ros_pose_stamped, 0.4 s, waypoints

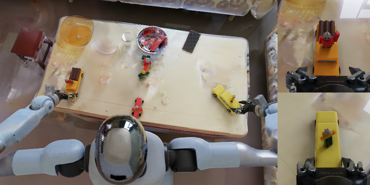R 304 -657 51, 36 25 -90, 57 -82 0, 71. L 403 393 82, 52 -10 -85, -18 -98 0, 102. Camera -12 -42 1298, 31 -1 -95, -2 -100 0
right_pose: {position: {x: 0.3042, y: -0.6573, z: 0.0511}, orientation: {x: -0.929, y: -0.294, z: -0.215, w: 0.067}}
right_gripper: {position: 0.0705}
left_pose: {position: {x: 0.4034, y: 0.3929, z: 0.0822}, orientation: {x: 0.958, y: -0.085, z: 0.272, w: 0.026}}
left_gripper: {position: 0.1019}

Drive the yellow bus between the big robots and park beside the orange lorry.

right_pose: {position: {x: 0.3062, y: -0.6553, z: 0.0491}, orientation: {x: -0.928, y: -0.296, z: -0.214, w: 0.068}}
right_gripper: {position: 0.0635}
left_pose: {position: {x: 0.4034, y: 0.3909, z: 0.0882}, orientation: {x: 0.957, y: -0.084, z: 0.277, w: 0.023}}
left_gripper: {position: 0.1032}
